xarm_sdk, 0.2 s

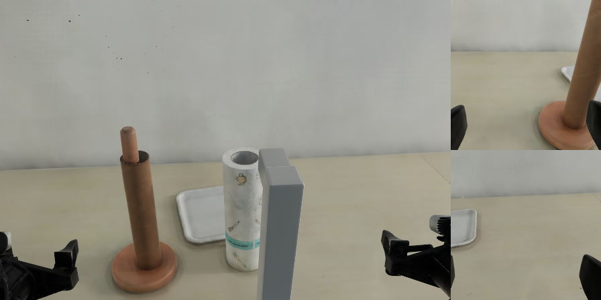R 178 -307 189, 97 -5 -25, -6 -100 -4, 100. L 193 274 198, 97 -11 -23, -10 -99 6, 96. Camera -257 37 613, 87 -7 -50, -9 -100 0
right.set_servo_cartesian([178.2, -306.6, 188.9, -171.6, -75.6, -11.5])
right.set_gripper_position(850)
left.set_servo_cartesian([193.0, 274.3, 197.8, 165.6, -76.1, 8.4])
left.set_gripper_position(813)

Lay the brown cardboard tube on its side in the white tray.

left.set_servo_cartesian([221.9, 249.4, 203.4, 167.2, -77.7, 1.5])
left.set_gripper_position(756)
